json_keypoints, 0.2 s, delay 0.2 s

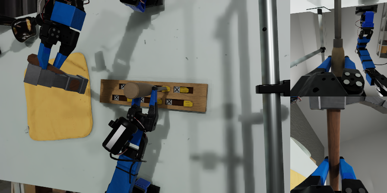R 90 -69 356, 33 94 1, 29 -11 95, 17. L -77 -22 211, -24 -97 -3, 97 -25 1, 29. Camera -273 -21 699, 38 2 -93, -92 -3 -38
{"right": {"points": [50.6, -181.9, 354.8, 84.8, -66.5, 338.6, 95.4, -70.6, 373.3]}, "left": {"points": [-47.3, 94.5, 214.5, -53.1, -27.8, 211.0, -100.2, -15.9, 210.6]}}

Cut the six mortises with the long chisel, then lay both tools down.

{"right": {"points": [50.6, -182.0, 355.0, 87.1, -67.6, 346.7, 92.9, -69.8, 365.7]}, "left": {"points": [-62.0, 89.7, 214.5, -87.0, -28.0, 208.8, -106.2, -22.2, 208.7]}}
